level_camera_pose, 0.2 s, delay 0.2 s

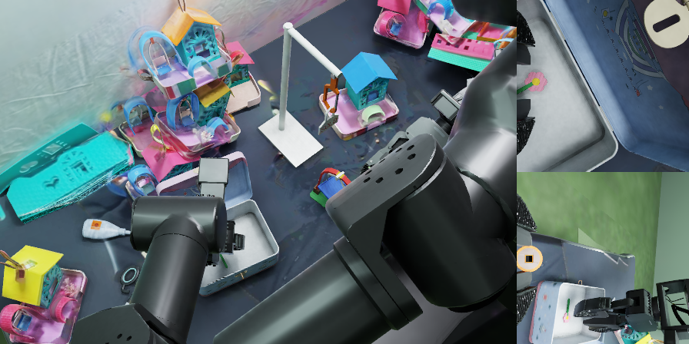R 201 910 429, -71 44 -55, -61 0 79, 23. L -81 1030 388, 0 96 28, 100 2 -5, 33. Camera 1084, 0 89 46, 100 0 0
R550727357429544445439500579023 L480758347500596528600502495033

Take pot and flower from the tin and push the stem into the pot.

R550727357429544445439500579012 L480762347501596528600500495034
